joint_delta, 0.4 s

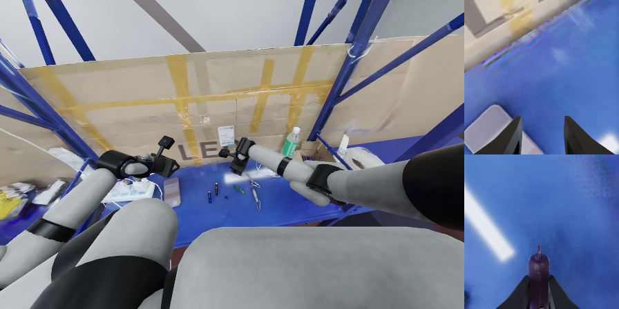R joints -29 -1 -48 -69 -16 61 -43, 536 49 40, 11 23 -97, 91 -42 0, 11. L joints 29 69 34 -137 58 53 -14, 460 307 175, 58 -28 -77, -42 -91 1, 27. Torso joints 696. Base. Camera 66 62 652, 70 1 -72, 0 -100 -1

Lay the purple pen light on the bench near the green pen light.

R506484507529489482503489 L500500500500500500500499 B500500500
